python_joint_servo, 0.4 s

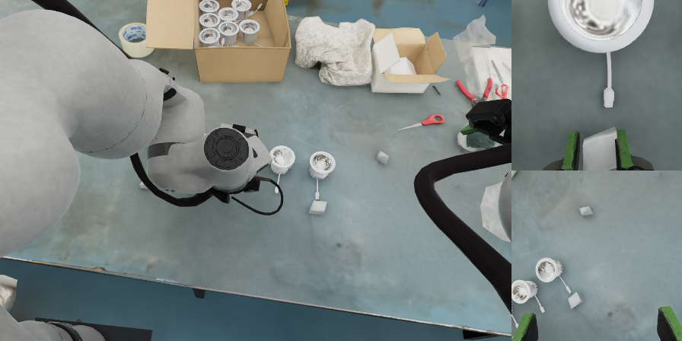R joints -3 -64 -6 -161 -4 126 35, 344 -362 392, 47 -2 -88, -56 -78 -28, 86. L joints -32 14 4 -146 55 170 -78, 409 44 42, 29 1 -96, -5 -100 -3, 25. Camera 4 0 848, 49 -1 -87, 9 -99 7
right.servo_j([-0.060, -1.113, -0.113, -2.809, -0.070, 2.195, 0.605])
right.gripper.move(0.086)
left.servo_j([-0.566, 0.244, 0.065, -2.546, 0.965, 2.972, -1.358])
left.gripper.move(0.025)

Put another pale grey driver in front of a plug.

left.servo_j([-0.636, 0.323, 0.144, -2.495, 1.116, 3.038, -1.531])
left.gripper.move(0.000)
